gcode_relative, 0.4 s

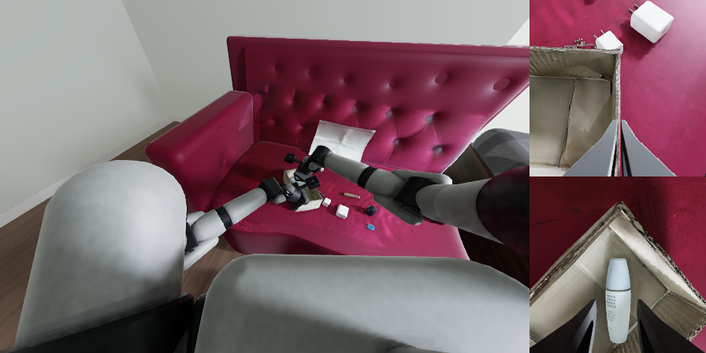R 608 -98 68, 34 19 -92, 82 -54 19, 33. L 455 -111 75, 17 -68 -71, -97 -24 0, 3. Base. Camera 65 62 634, 69 1 -72, 2 -100 0

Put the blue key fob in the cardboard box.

T1 G91 G1 X-10.0 Y-43.8 Z52.0 A-2.4 B1.5 C3.0 S33.8
T2 G91 G1 X0.0 Y0.0 Z0.0 A0.0 B0.0 C0.0 S0.0
M100 (base) 0.0 0.0 0.1
